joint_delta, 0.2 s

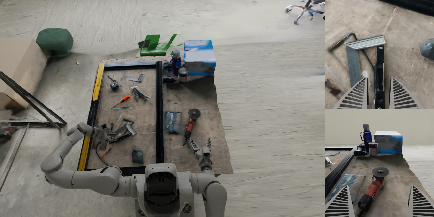R joints -128 4 9 -163 6 -16 5, 337 -274 212, 93 -3 -37, -3 -100 0, 119. L joints -76 88 156 -97 -37 9 -49, 436 370 80, 18 -43 -88, -92 -39 0, 45. Camera -116 -16 1417, 51 0 -86, -4 -100 -2

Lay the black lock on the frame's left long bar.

L499501500501500497498500
